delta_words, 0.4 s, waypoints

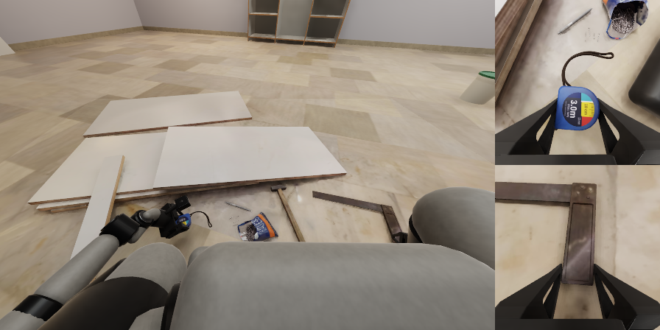R 681 714 254, 10 81 58, 98 1 -19, 52. L -245 618 277, 42 87 27, 53 0 -85, 60. Base. Camera 738, 1 72 69, 100 -2 0

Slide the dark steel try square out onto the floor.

R right 0 tipaway 0 close 39 L right 0 close 41 B500481500
